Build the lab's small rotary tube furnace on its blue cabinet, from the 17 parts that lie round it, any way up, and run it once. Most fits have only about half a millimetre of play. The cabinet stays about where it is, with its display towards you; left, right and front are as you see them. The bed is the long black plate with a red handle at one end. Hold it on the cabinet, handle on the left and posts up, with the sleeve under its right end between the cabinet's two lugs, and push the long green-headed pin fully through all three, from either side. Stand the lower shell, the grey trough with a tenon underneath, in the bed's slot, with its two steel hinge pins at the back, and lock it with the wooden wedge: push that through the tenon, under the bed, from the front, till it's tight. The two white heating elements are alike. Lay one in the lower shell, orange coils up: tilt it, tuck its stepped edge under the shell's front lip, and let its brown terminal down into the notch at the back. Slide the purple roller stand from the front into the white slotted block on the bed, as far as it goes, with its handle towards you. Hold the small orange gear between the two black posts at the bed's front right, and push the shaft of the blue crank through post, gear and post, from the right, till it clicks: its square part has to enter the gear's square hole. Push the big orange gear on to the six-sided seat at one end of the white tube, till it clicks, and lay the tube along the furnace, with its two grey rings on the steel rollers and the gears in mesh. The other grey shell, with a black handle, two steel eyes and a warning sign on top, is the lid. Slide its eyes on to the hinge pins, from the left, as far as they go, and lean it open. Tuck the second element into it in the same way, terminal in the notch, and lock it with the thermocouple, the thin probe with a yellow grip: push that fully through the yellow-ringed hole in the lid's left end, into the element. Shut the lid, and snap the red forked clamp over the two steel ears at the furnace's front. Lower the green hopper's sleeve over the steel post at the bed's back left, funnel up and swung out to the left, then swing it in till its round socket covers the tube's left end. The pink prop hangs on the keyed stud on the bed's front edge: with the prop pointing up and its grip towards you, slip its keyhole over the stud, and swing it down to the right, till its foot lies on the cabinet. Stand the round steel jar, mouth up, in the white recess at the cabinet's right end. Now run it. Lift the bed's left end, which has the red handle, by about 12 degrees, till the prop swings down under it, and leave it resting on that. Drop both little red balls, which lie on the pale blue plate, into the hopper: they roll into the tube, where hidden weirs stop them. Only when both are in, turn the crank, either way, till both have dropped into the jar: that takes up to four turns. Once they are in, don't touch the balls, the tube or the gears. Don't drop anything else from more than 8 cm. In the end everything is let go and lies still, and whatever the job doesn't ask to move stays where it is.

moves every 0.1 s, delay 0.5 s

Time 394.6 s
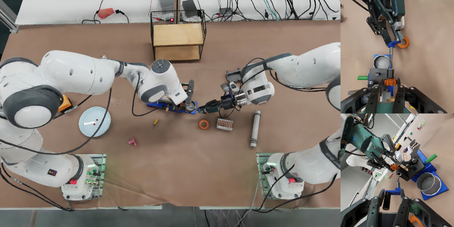C570 R535733337407532484515576563039e623603308 L510733345524597495479500402030e406606307

hold
L500501501
hold
L500503501
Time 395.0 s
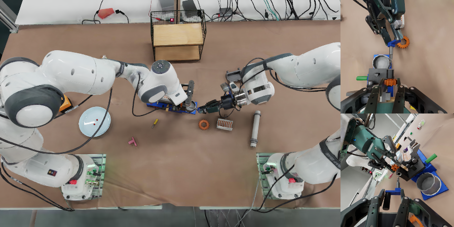C570 R535733337407532484515576563039e623603308 L510734345523597495479500402030e406606307

L500504501
L500506501
L500507501
L500508501
L500508501
L500506501
L500504501
L500502501
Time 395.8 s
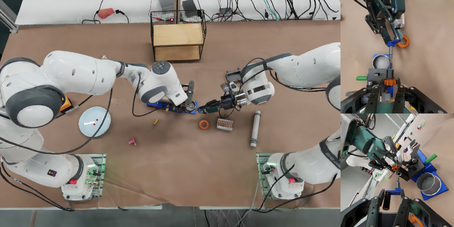C570 R535733337407532484515576563039e623603308 L510734345523597495479500402030e407606307

hold
hold
hold
L500501502
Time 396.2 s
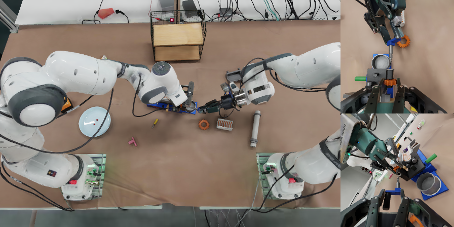C570 R535733337407532484515576563039e623603308 L510736345523597495479500402030e407607308

L500502503
L501502503
L501503504
L501502503
L500501502
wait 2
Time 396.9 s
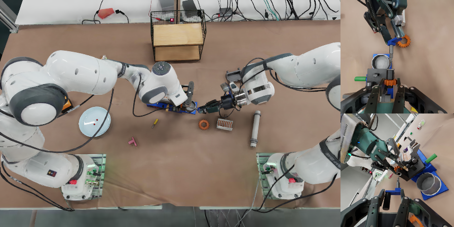C570 R535733337407532484515576563039e623603308 L511737346523597495480500402030e407608309

hold
hold
hold
hold
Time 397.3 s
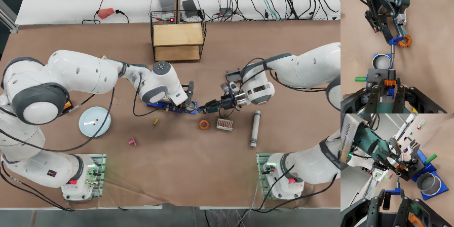C570 R535733337407532484515576563039e623603308 L511737347523597495480500402030e408608310

R499501500 L500498499
R498501501 L500498499
R496501501499500500490 L500498499
R495501502 L500498499
R493502502498500500490 L500498499
R492503502497500500490 L500498499
R492503501496500500490 L499498499
R492504500496500500490 L499498499
R493504499497500500490 L499498499
R494503499 L499498499
R494503499 L499498499
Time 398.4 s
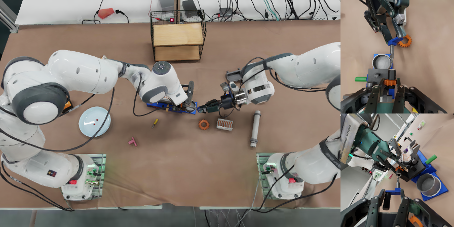C570 R534733338407532484515576563039e623603308 L511737347523597495480500402030e408608310

R495502499 L499498498
R495502498 L499498498
R496502498 L499499498
R497501499 L499500498
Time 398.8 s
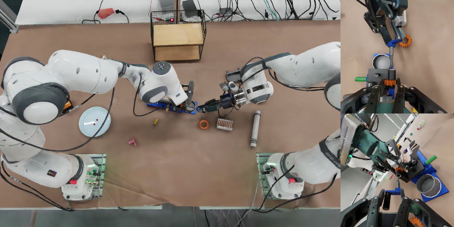C570 R534733338406531484515577562039e623604309 L511737347523597495480500402030e408608310

L499500498
hold
hold
hold
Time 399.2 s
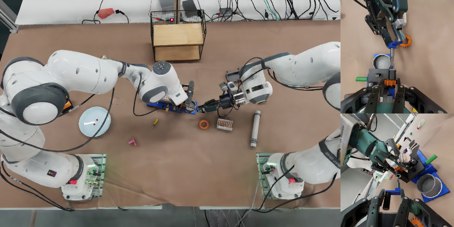C570 R533733338406531483515578561039e622604309 L511737347523597495480500402030e408608309

R500501501
R499500501
R498500501
R498500501
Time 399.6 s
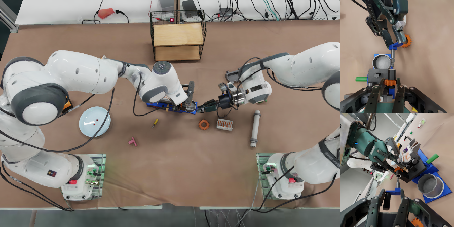C570 R532733338406531482514578560039e622604310 L511737346523597495479500402030e408608309

R497501501
R497501501
R497501502
R497501502
R497501502
R497501501
R497501501
R496501501
R496501502
R497501502
R497500502
R498500502
R498500502
R498500502
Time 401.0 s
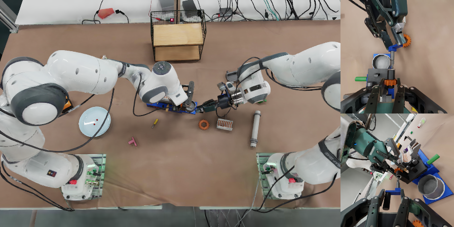C570 R531733338407531482515578561039e621604310 L511737346523597495479500402030e408608309

R496500503
R495500502
R496500502
R498500501
hold
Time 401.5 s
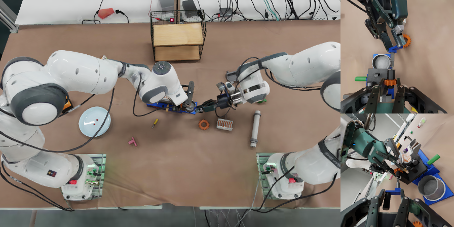C570 R530734338407531482515578561039e621605310 L511737346523597495480500402030e408608309

hold
hold
R499500501
hold
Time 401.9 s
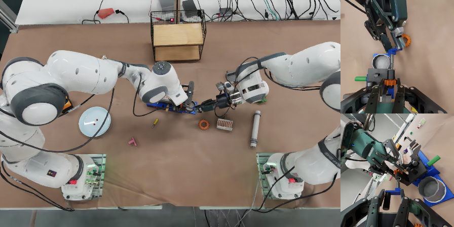C570 R529733339407531483515578560039e621605310 L511737346523597495480500402030e408608309

R497500501
R496500501
R495500501
R494500501
R494500501
R494500501
R494501501
R493500501
R493500501
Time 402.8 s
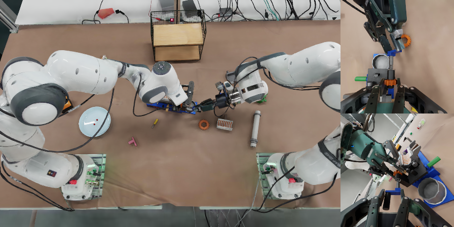C570 R528733340406531483515578560039e620605310 L511737346523597495480500402030e408608309

R493500501
R494500501
R494500501
R494500501500500499490
